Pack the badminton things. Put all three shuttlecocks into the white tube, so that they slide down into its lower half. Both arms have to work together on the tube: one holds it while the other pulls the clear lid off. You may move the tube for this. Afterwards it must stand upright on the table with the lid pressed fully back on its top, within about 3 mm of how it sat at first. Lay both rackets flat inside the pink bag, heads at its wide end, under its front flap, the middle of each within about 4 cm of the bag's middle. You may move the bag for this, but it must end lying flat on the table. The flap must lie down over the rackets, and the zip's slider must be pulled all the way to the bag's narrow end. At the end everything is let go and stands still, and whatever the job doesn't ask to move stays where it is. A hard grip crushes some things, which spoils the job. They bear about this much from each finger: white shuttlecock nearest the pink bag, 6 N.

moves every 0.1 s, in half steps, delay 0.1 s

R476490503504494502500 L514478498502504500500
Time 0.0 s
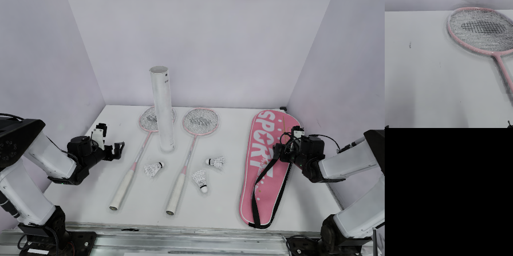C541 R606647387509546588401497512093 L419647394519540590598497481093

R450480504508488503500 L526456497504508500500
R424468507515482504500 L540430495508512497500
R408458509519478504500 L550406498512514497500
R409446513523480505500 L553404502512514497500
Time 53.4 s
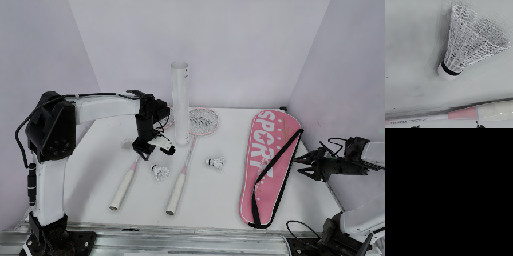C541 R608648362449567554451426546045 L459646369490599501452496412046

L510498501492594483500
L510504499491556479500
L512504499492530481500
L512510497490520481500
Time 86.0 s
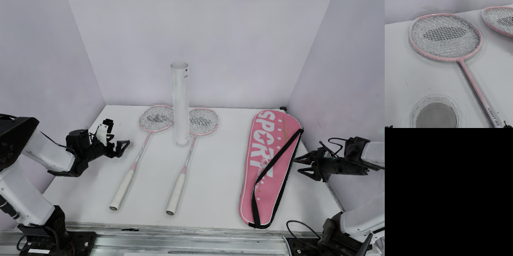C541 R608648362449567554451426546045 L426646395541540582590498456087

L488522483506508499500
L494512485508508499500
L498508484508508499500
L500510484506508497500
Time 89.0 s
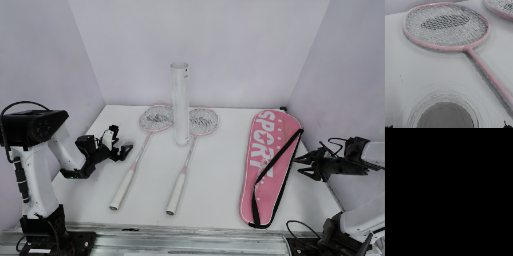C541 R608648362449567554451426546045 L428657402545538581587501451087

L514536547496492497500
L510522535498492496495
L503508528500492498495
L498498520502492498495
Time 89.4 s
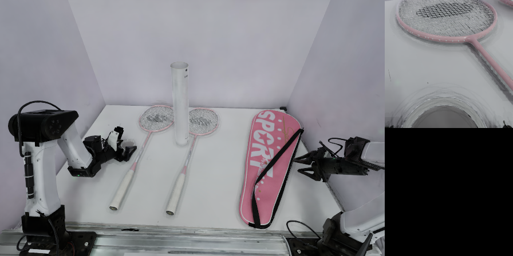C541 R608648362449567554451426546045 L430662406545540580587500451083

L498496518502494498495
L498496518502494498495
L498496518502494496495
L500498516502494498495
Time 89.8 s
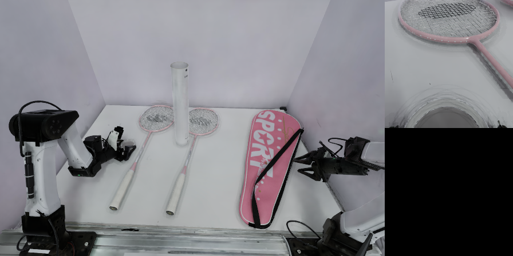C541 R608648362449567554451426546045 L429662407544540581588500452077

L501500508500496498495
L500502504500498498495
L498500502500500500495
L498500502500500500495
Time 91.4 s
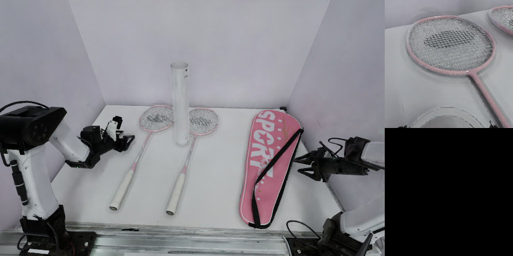C541 R608648362449567554451426546045 L434641409545534583588502452066

L560400463478508503500
L556412463474506503500
L554412461472506505500
L554410461474504505500
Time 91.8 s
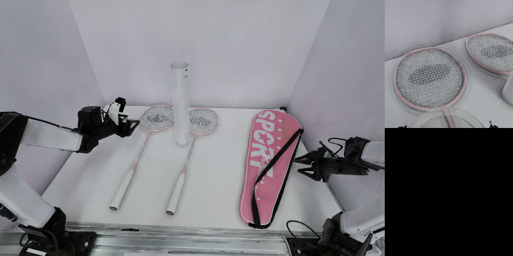C541 R608648362449567554451426546045 L444620406550535579585501447066

L554406459474504505500
L551404458476504505500
L552406460476504505500
L552404460479504507500
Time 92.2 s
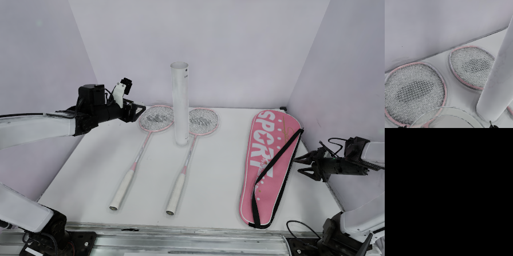C541 R608648362449567554451426546045 L455600403553538576582499443066

L554404463483504506500
L556402465485502506500
L559406471489502505500
L564416478489500505500
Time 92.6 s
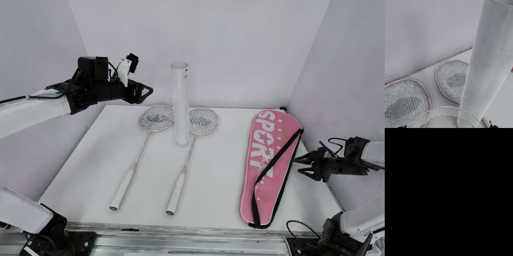C541 R608648362449567554451426546045 L466577399557537573579498439066

L567428486491500507500
L567430490493498507500
L558440493495496507500
L546448495495496507500
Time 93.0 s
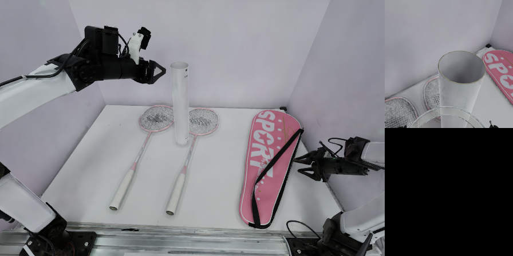C541 R608648362449567554451426546045 L480560398560535572577499436066

L521482493493494507500
L503506496491494507500
L491524495491496509500
L491520495493496507500
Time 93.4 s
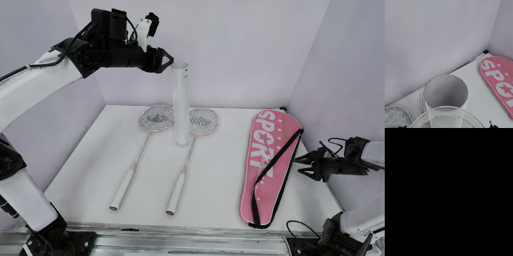C541 R608648362449567554451426546045 L483556398559535573578499437066

L496514497495498505500
L496510497497498504500
L498508496
L500504496
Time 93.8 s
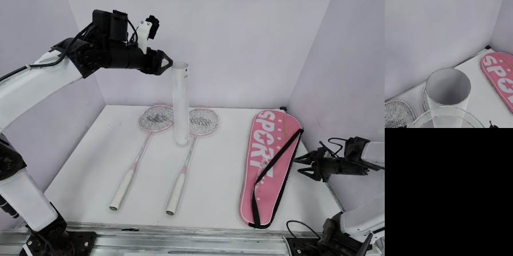C541 R608648362449567554451426546045 L482558398557538572579499438066

hold
hold
L502496498
hold
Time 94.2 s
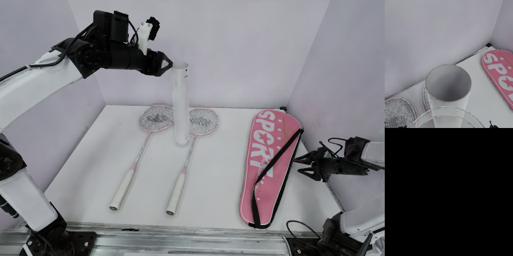C541 R608648362449567554451426546045 L482558397557539572579500438066

hold
L500496500
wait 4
L514496518500500500505
L531496539
L548498561
L557518572
L548532561495500505500
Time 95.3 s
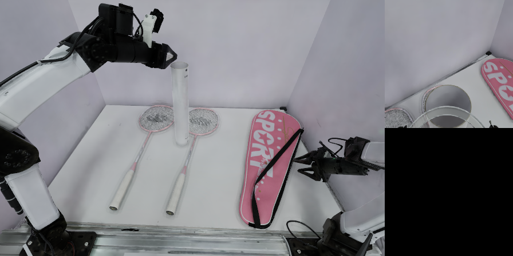C541 R608648362449567554451426546045 L487554403558535574579500438065

L543534553493500505500
L538528546495500505500
L526522533
L517538520
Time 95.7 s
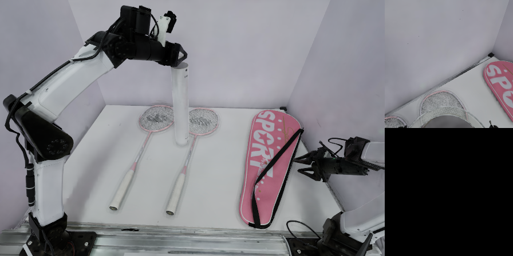C541 R608648362449567554451426546045 L494556413558536573579500438065

L505554505493500505500
L502550502
L500524498
L495494491
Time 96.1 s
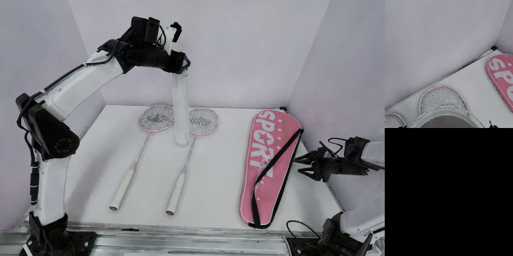C541 R608648362449567554451426546045 L496565416556540572579500439065

L495494491502500498514
L495494491502500498510
L495494491502500498507
L495488491
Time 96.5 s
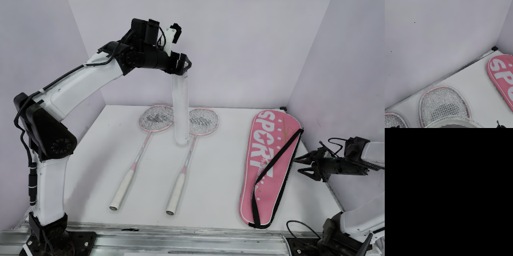C541 R608648362449567554451426546045 L496567416556541572579500439076

L495482491
L495478493
L495486495
L495484493
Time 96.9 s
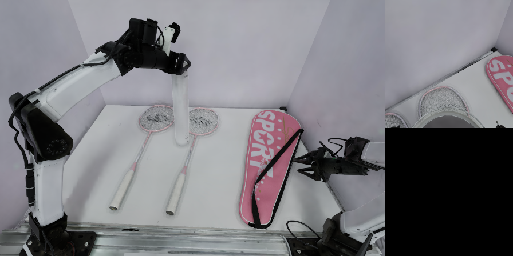C541 R608648362449567554451426546045 L495563414557538573579500439076

L493482491
L493488493496500502476
L493488495496500502476
L496496497496500502485
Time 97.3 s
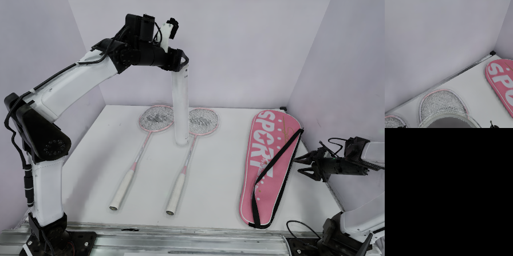C541 R608648362449567554451426546045 L495561413557537574579500439060

L498510500494500503500
L500516502495500505500
L500514502495500505500
L500528502
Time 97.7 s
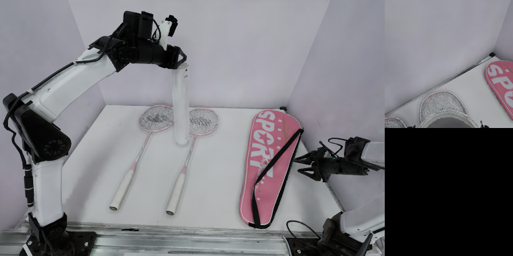C541 R608648362449567554451426546045 L494560413557537573579500439052

L502540504
L503560506
L502558504
L500536502
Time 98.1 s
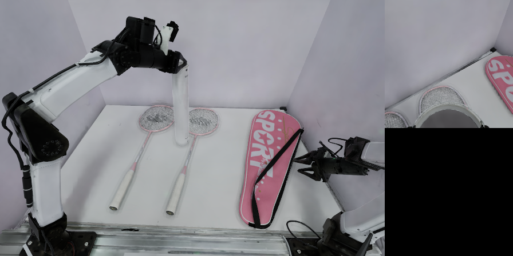C541 R608648362449567554451426546045 L494565413557538573579500439052

L500530504
L503532506
L503532506
L502532504
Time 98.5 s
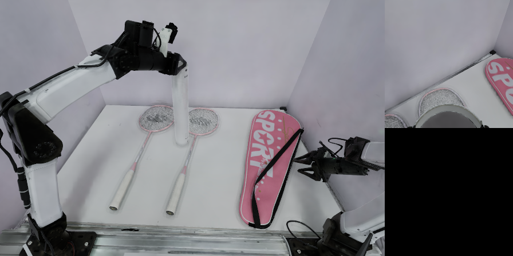C541 R608648362449567554451426546045 L494564413557536574579500439052

L500532504495500505500
L500532504495500505500
L500532502493500505500
L500530502493500505500
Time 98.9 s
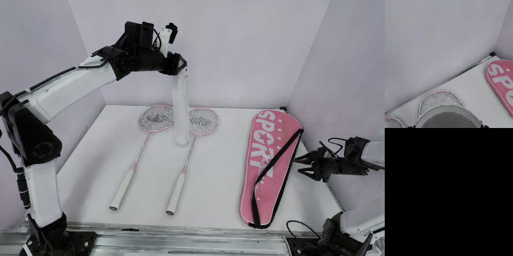C541 R608648362449567554451426546045 L495564413558534574579500439052

L500530502493500505500
L500530502493500507500
L500530502493500507500
L500530502493500507500
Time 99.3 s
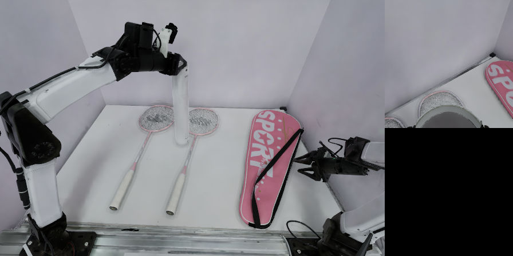C541 R608648362449567554451426546045 L495564413558534574579500439052

L500530502493500505500
L500528502493500505500
L500528502493500505500
L500528500493500505500
L500512500493500505500
L500496500495500505500
L500482500495500505500
L502470504
L502472504
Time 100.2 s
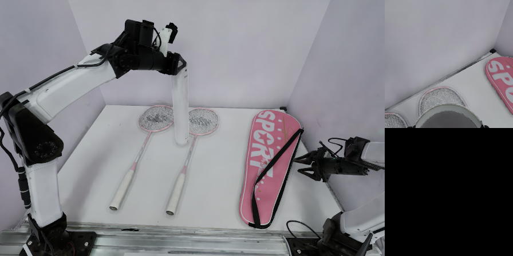C541 R608648362449567554451426546045 L494565413556539573579500439052

L500472502
L500470498505500495500
L500470500505500495500
L500470500505500495536
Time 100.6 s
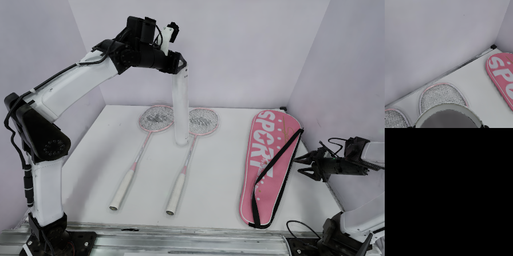C541 R608648362449567554451426546045 L494565413556541572579500439052

L500470502507500495536
L502472502507500493523
L504452503515502488500
L502434502518502486500
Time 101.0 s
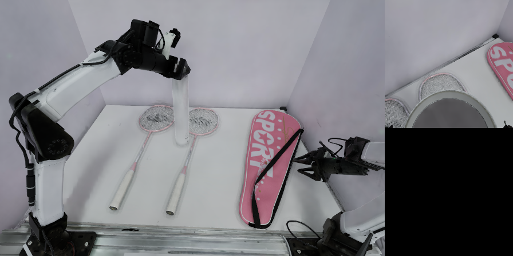C541 R608648362449567554451426546045 L494570413554548569579500439087

L502432500518502486500
L502434500518502486500
L502440498517502488500
L500452498513500490500
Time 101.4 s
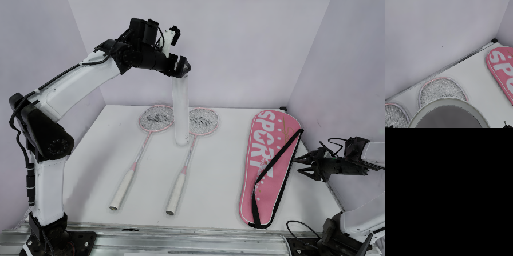C541 R608648362449567554451426546045 L495567413555544571579500439087

L497462494509500493500
L495470493505500495500
L493480495
L496490497
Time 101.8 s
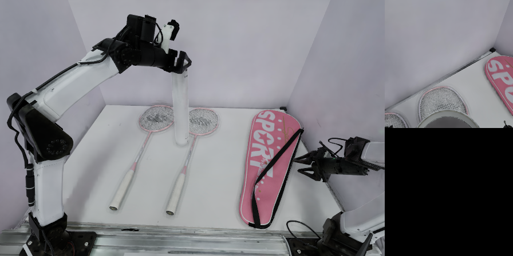C541 R608648362449567554451426546045 L495561413557538573579500439087

L500504498
L502514500
L502516502
L500516502
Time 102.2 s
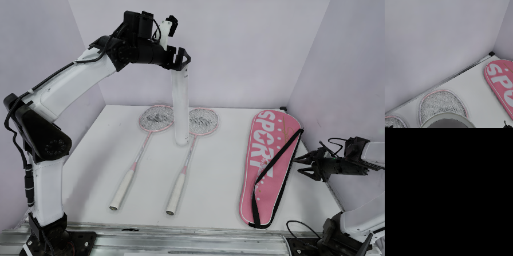C541 R608648362449567554451426546045 L495560413557537573579500439087

L500516502
L500516502
L502516502
L502516502
L502514502
L502528502
L502544504
L503558506
L505546505
L503522506509500493500
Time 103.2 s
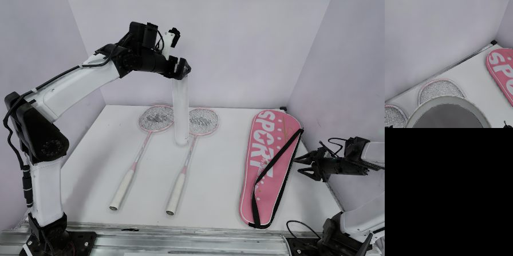C541 R608648362449567554451426546045 L495571413555544571579500438087

L504504503513500490500
L502484504513500490500
L502470502513500490500
L500466502513500490492
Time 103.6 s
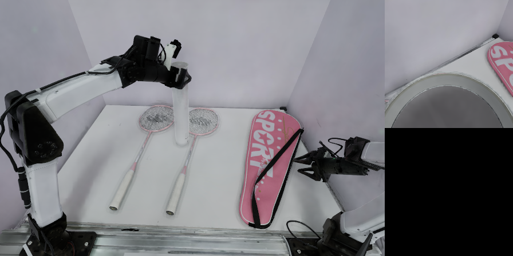C541 R608648362449567554451426546045 L495577413556544571579500438087

L500470500509500493492
L500476500507500495484
L500476500507500495484
L500478500507500495484
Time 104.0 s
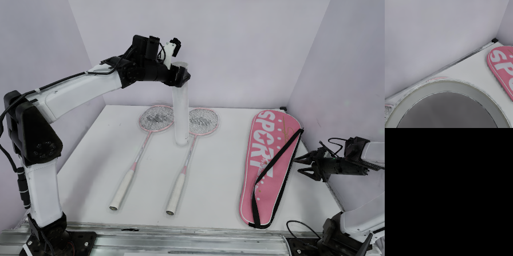C541 R608648362449567554451426546045 L496576414556542571579500438068

L498482498505500495484
L498488498504500498485
L498488500504500498492
L500488500504500498492
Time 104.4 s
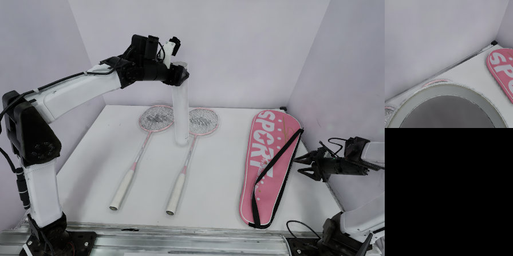C541 R608648362449567554451426546045 L495575413557540572579500438065

L500464500505500495492
L500440498507500495490
L500414498509500493490
L498392500511500491490
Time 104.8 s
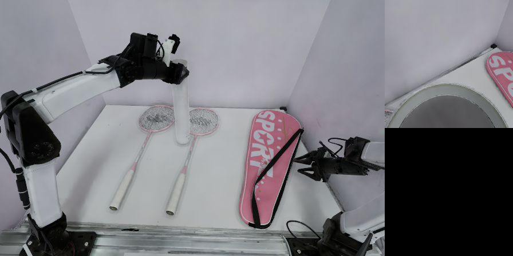C541 R608648362449567554451426546045 L495568413558536573579500438065

L500428502505500495490
L479474509498496502490
L462520517489492507490
L464542520485492510490
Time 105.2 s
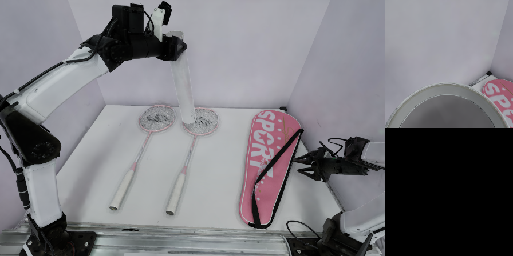C541 R608648362449567554451426546045 L493550411560524576579500439065

L440536517489488507490
L425528509493486505490
L412520503495484505490
L404496504500482500490
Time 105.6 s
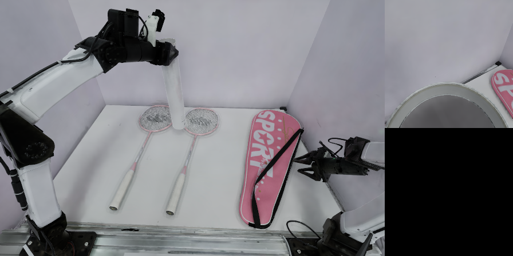C541 R608648362449567554451426546045 L482556413553532579583500444065

L404488506504482498490
L408494507504482498490
L408504509500484500490
L411510513500484500490
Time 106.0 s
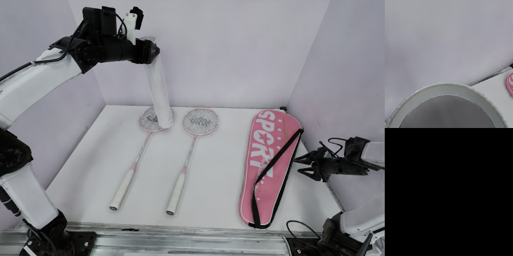C541 R608648362449567554451426546045 L467553413546529584588499452065

L413512512498484500490
L413514511498484500490
L415510510500486502490
L415510510500486502490
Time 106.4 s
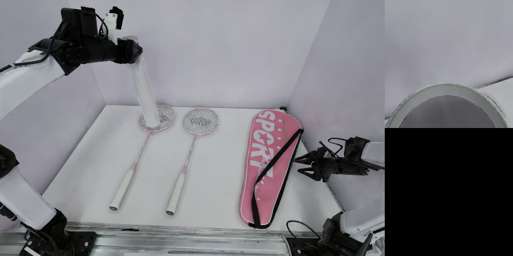C541 R608648362449567554451426546045 L451553414538528588592499461065

L413510511500486502490
L413510511498488502490
L417512510498488502490
L415514510498488502490
